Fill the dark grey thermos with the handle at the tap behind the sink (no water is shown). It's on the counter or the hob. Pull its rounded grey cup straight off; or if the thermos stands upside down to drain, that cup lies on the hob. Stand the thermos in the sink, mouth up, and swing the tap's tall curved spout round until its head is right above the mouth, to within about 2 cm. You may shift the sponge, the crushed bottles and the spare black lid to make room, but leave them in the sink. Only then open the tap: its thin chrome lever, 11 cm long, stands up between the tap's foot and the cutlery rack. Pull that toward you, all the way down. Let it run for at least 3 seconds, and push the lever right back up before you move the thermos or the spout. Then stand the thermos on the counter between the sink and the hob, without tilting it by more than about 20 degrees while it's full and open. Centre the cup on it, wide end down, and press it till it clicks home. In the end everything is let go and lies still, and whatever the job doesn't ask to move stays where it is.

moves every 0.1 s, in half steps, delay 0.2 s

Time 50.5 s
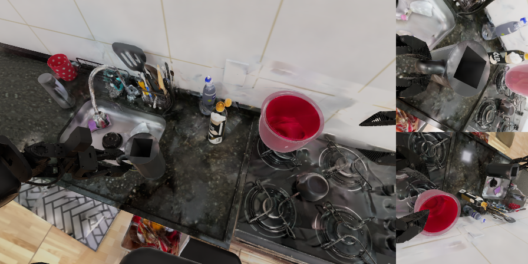C562 R596614308444573539527471592059e616589201 L442663309562575524538497408024e359589225

L470502502500496500490
L468504501
L467504500497494499490
L470502501497494499490
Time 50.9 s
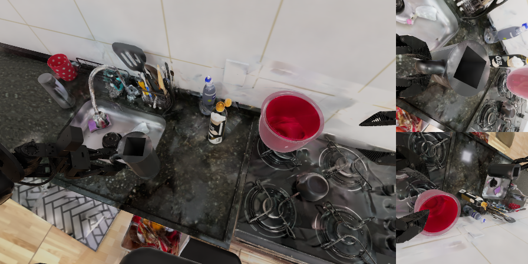C562 R596614308444573539527471592059e616589201 L436663310562575525540498408024e360589221

L470502501
L468502501500496500490
L468502501498494501490
L472502502
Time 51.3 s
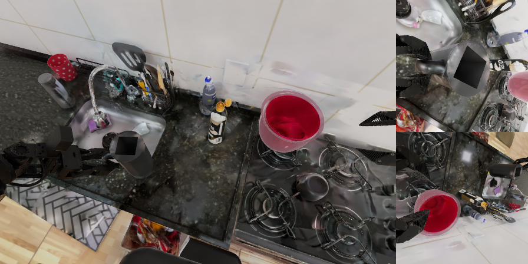C562 R596614308444573539527471592059e616589201 L431663310561575526542497409024e360589218

L472502502499494498490
L470502501499494498490
L467504500498494501490
L468504501498494501490
